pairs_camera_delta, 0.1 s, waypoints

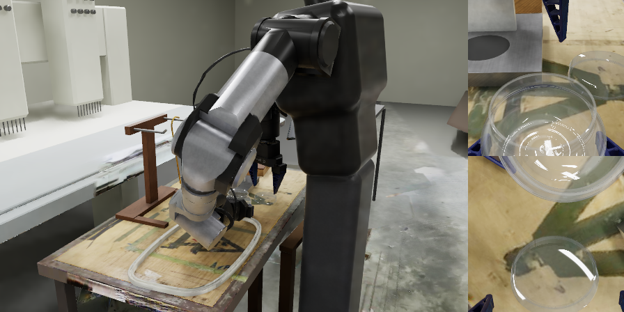R 90 92 1222, -1 96 29, -65 -23 73, 83. L 9 135 1170, 33 -7 94, 94 10 -33, 72. Camera 497, 0 -95 -30

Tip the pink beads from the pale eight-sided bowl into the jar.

R: position x=-38 y=-34 z=-27 rotation rx=-7.4 ry=-2.6 rz=+6.7 grip=+1 | L: position x=-1 y=+0 z=+0 rotation rx=+0.0 ry=-0.6 rz=-0.1 grip=-40
